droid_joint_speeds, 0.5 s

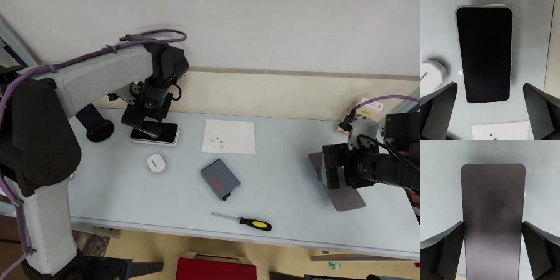R joints -1 70 38 -26 -9 -12, 268 -298 72, 52 14 -84, 23 -97 -2, 75. L joints -22 125 107 -77 -28 -108, 400 203 82, 9 47 -88, 99 -10 5, 86. Camera 54 2 560, 52 6 -85, 7 -100 -3

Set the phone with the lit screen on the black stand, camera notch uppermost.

[0.14, 0.49, 0.70, -0.64, -0.36, 0.35, 0.61, 0.00, 0.01, 0.02, -0.01, -0.01, 0.01, 0.00]
